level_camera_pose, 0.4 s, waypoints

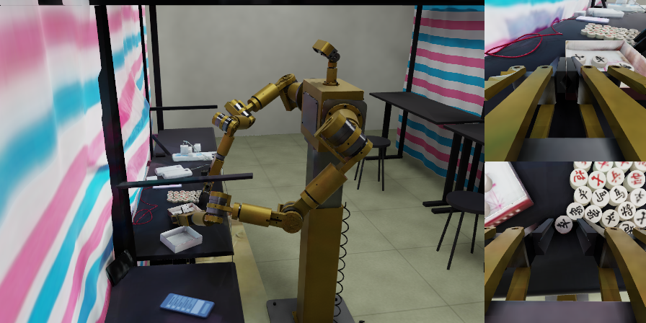R -189 842 1789, -40 92 -2, -5 0 100, 34. L -282 835 1607, -49 38 78, 84 -1 54, 1. Camera 860, 0 34 94, 100 0 0
R453710697460592498495500600034 L429709652451538578584499554001

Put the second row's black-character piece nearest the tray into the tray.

R452706697460592498495500600013 L429709652450537579584499554000
